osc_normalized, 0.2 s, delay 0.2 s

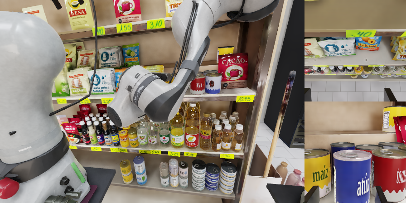R 429 16 48, 89 -46 -4, -46 -89 0, 71. L 325 361 388, 46 -1 -89, 0 -100 1, 88. Camera -195 -13 242, 90 21 -38, 18 -98 -10

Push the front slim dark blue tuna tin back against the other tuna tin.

[0.069, -0.026, 0.004, -0.001, 0.001, -0.003, 0.27, 0.000, 0.000, 0.000, 0.000, 0.000, 0.000, -1.00]
